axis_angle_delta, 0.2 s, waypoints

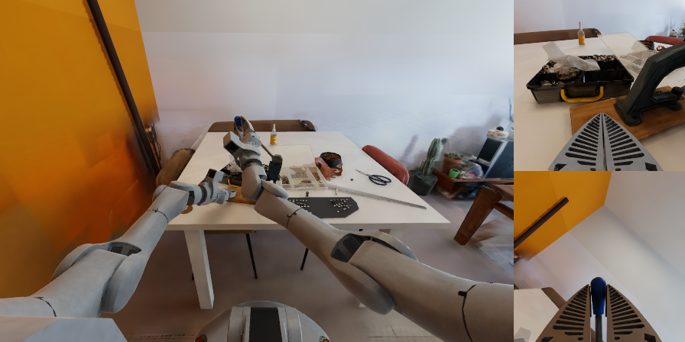R 563 98 360, 91 21 35, -10 -71 70, 26. L 559 135 33, 77 -42 -48, -48 -88 0, 0. Base. Camera -241 24 573, 88 1 -47, 1 -100 1

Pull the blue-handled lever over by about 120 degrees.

right position: -0.6 -2.8 1.8; rotation: 0.99 -0.12 -0.01 8.2; gripper: 2.2
left position: 0.0 0.2 -0.4; rotation: 0.19 0.95 0.24 1.1
